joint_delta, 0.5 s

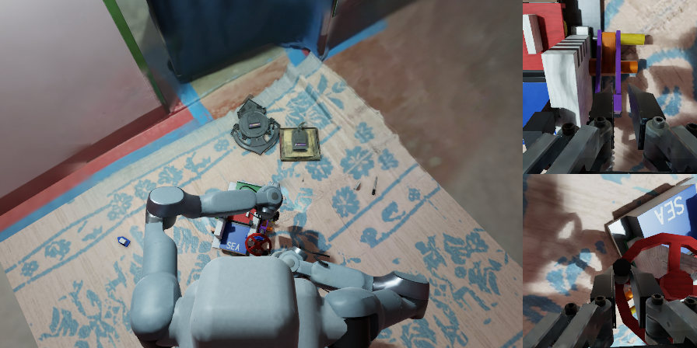R joints -51 45 -43 123 -65 -20 -62, 205 -33 175, 22 28 -94, 54 76 35, 14. L joints 2 -78 74 -79 -144 25 -66, 360 -44 136, -3 1 -100, -23 -97 0, 13. Camera 48 -24 1555, 35 0 -94, 0 -100 0

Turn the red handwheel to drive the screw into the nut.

R500498504506501501495511 L477534492444477494475501
